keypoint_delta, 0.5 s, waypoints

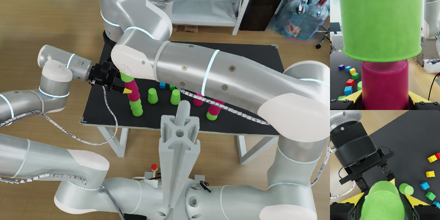R -165 592 553, -21 96 17, 61 0 79, 47. L -163 723 552, 93 34 -14, -15 0 -99, 54. Camera 962, 0 86 51, 100 0 0

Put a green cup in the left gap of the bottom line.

R503498527504501504495501494 L500500500498500485502500515
